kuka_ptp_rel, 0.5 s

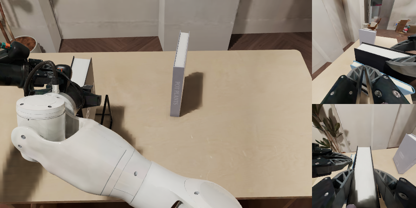R joints -30 -101 26 -72 85 21 -79, 568 176 264, 84 8 -54, 4 -100 -9, 46. L joints 30 -47 -47 -51 -30 16 -69, 610 232 249, 42 -76 -50, -88 -47 -2, 0. Camera 90 -61 831, 61 5 -79, 8 -100 0

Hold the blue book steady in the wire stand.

R: PTP_REL {A1 -1.12, A2 0.24, A3 -1.18, A4 0.81, A5 -1.13, A6 -1.41, A7 1.48}
R: GRIP(0.0)
